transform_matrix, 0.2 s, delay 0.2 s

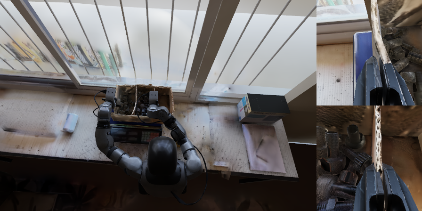R 409 58 212, 75 0 -66, 0 -100 0, 4. L 416 297 222, 75 -6 -66, -12 -99 -5, 3. Camera -94 26 1112, 47 1 -89, 2 -100 0
right matrix: 0.660 0.002 0.751 0.409 0.002 -1.000 0.001 0.058 0.751 0.000 -0.660 0.212; gripper: 0.004
left matrix: 0.648 -0.123 0.752 0.416 -0.117 -0.991 -0.062 0.297 0.753 -0.048 -0.657 0.222; gripper: 0.003

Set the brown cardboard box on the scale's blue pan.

right matrix: 0.647 0.043 0.761 0.406 0.033 -0.999 0.028 0.083 0.762 0.007 -0.648 0.208; gripper: 0.000
left matrix: 0.658 -0.106 0.746 0.413 -0.078 -0.994 -0.072 0.317 0.749 -0.011 -0.662 0.213; gripper: 0.000
